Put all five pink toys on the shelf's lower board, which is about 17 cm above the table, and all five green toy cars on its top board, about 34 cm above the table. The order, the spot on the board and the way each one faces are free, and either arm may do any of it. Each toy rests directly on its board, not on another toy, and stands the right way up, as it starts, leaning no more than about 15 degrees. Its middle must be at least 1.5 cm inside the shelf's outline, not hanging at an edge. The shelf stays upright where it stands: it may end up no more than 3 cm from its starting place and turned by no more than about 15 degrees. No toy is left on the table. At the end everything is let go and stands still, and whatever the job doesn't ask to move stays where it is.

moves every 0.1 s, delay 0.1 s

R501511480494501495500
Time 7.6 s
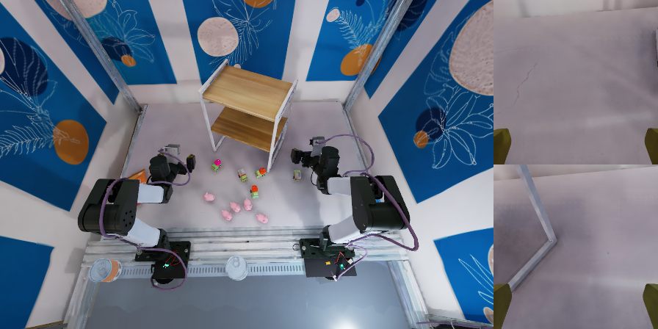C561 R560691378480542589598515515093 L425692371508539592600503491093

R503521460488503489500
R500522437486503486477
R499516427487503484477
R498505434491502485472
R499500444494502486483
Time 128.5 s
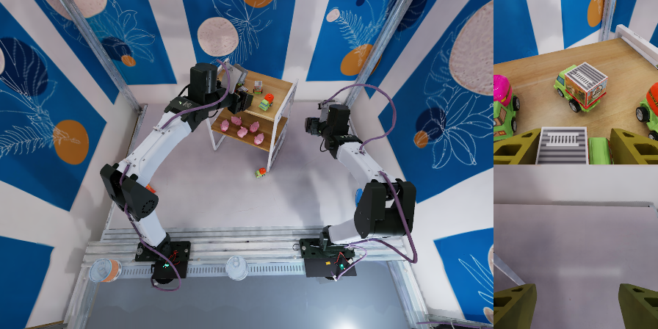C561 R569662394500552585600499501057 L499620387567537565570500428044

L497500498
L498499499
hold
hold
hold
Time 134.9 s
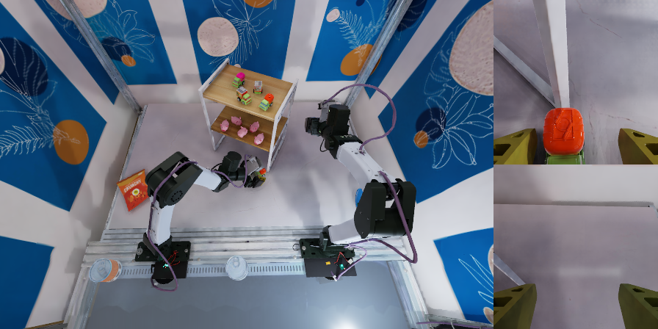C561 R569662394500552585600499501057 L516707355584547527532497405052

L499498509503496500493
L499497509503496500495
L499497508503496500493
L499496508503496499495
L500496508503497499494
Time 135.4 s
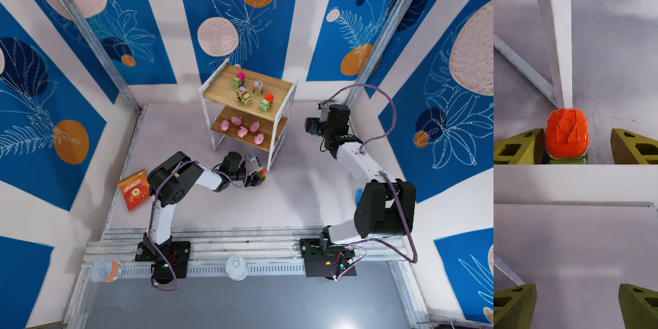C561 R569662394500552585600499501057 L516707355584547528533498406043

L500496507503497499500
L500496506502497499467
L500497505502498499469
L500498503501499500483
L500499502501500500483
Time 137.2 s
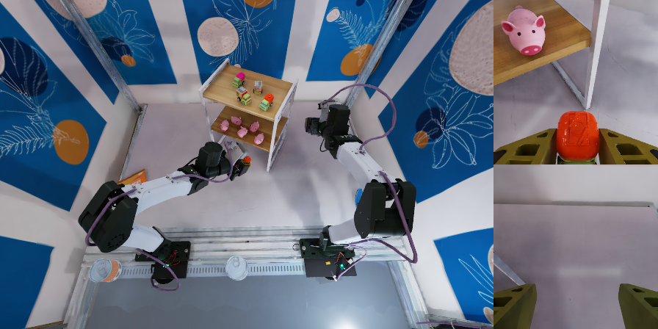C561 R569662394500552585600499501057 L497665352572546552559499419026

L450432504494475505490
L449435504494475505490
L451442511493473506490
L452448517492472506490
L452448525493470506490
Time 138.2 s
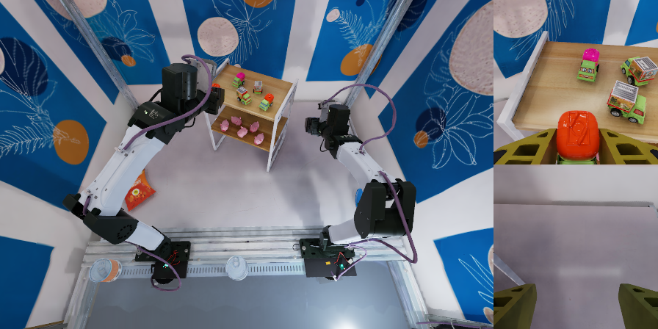C561 R569662394500552585600499501057 L475605384522540589597498477026

L487528554493478504490
L492529542494484503490
L495519520498492501490
L499507505503498499490
L497506497503499499490
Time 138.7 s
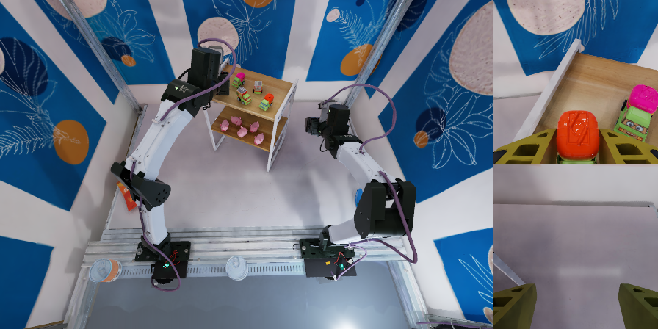C561 R569662394500552585600499501057 L476615399510545589599499490026

L495503494503499499490
L493496492503499499490
L492499491501499501490
L492499492
L493498492
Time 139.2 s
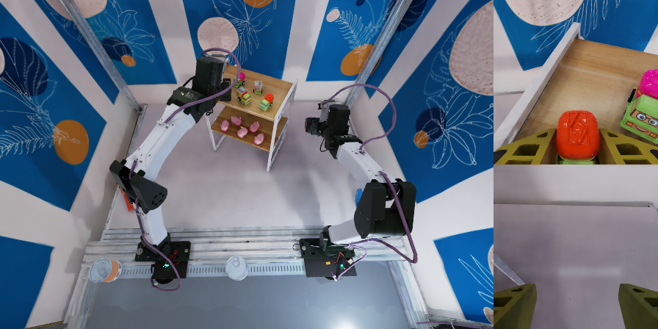C561 R569662394500552585600499501057 L477620400509545589599500490026

L492498492
L492498492
L491499492
L492499492
L492499492
L494498494
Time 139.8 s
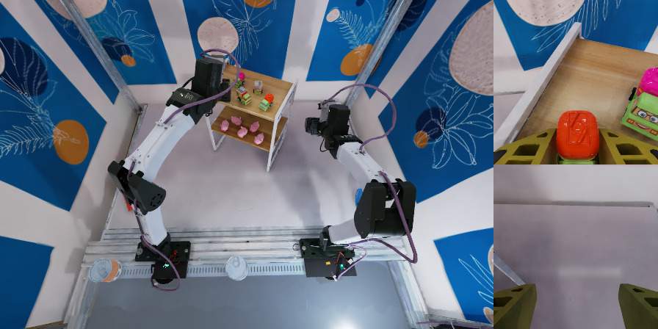C561 R569662394500552585600499501057 L476620399509545589600500490026

L496499496
L497499497
L498499498
L499499498
hold
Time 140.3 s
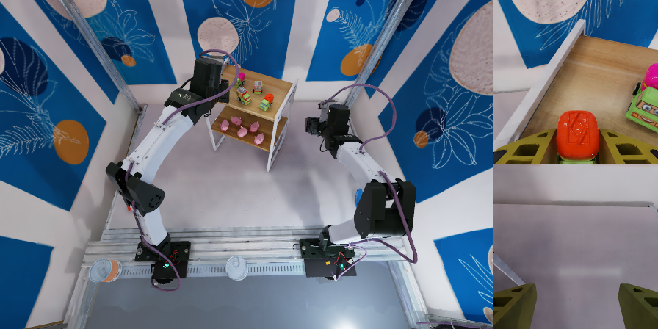C561 R569662394500552585600499501057 L475620398508546589600501491026

hold
hold
hold
L500497501500500500516
L500494500501500499516
L500496500500500500513
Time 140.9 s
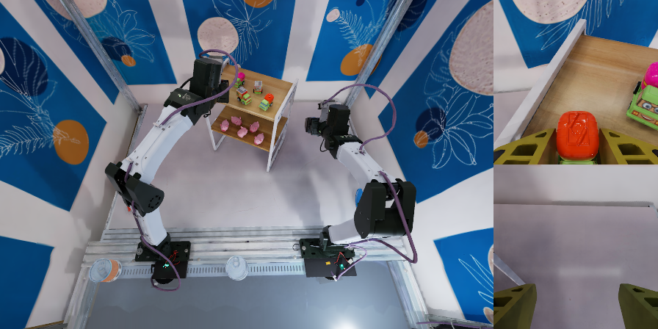C561 R569662394500552585600499501057 L475620397508546588600501491040

L501498500
L496490494500498501500
L491482487500496502500
L494475483500499501500
L500470481500503499500
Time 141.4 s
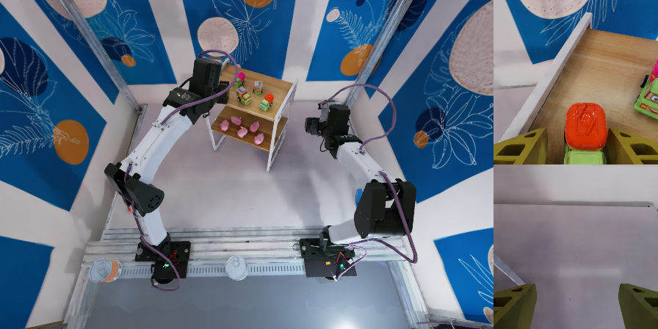C561 R569662394500552585600499501057 L473619395504548588600504493040

L498464479502505498500
L494461477503505498500
L487472461503500497513
L482481446503495496513
L487494436502493496514
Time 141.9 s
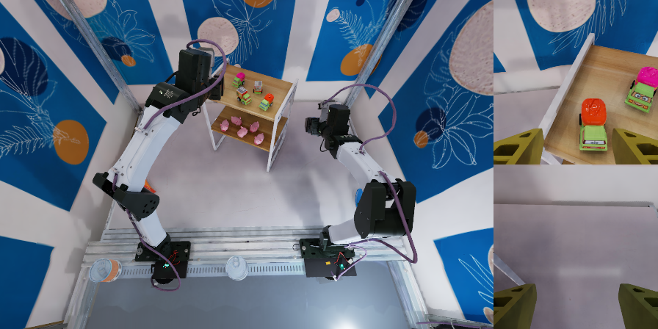C561 R569662394500552585600499501057 L468608383506545589600504492052

L495498439502492495507
L508509455500497497500
L516519468497502499500
L513519486496502500500
L508513497497500500500
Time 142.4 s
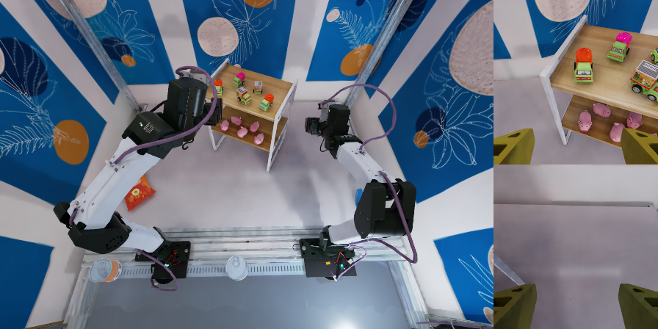C561 R569662394500552585600499501057 L470608362508544589599502490059

L503506502
L502505503
L503505503
L503505503
L503505503
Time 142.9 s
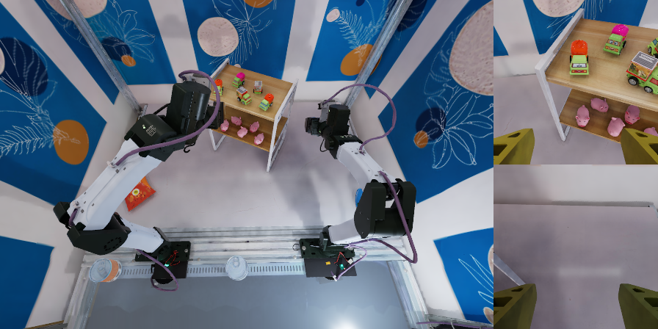C561 R569662394500552585600499501057 L470609362508544589600502491059

L503505502
L503505502
L503505502
L503505502
L503504502
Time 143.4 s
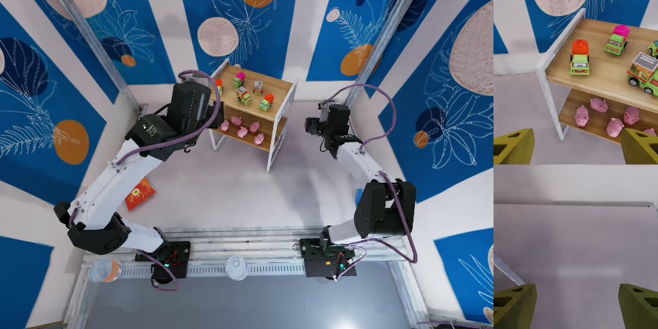C561 R569662394500552585600499501057 L471609362507545589600501492059

L502502501
hold
hold
hold
hold
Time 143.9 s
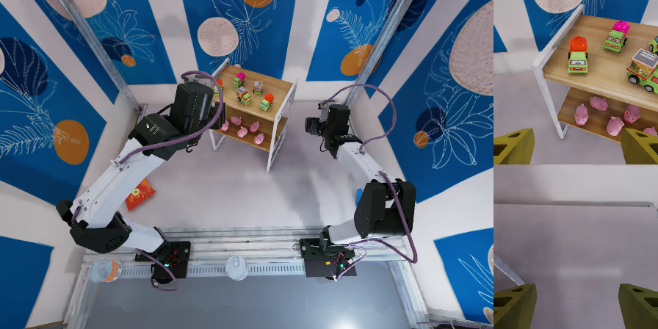C561 R569662394500552585600499501057 L471610362507545589600501491059

hold
hold
hold
hold
hold
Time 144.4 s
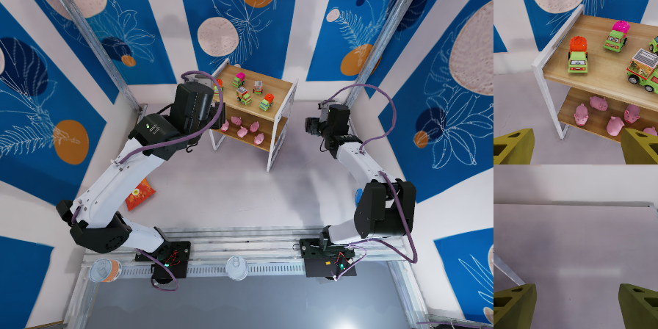C561 R569662394500552585600499501057 L471610362507545589600501491059

hold
hold
hold
hold
hold
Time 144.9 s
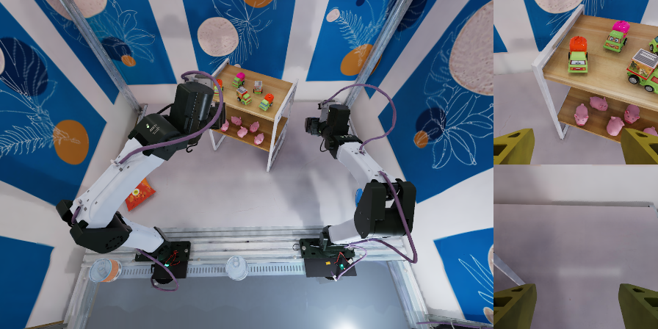C561 R569662394500552585600499501057 L471610362507545589600501491059

done
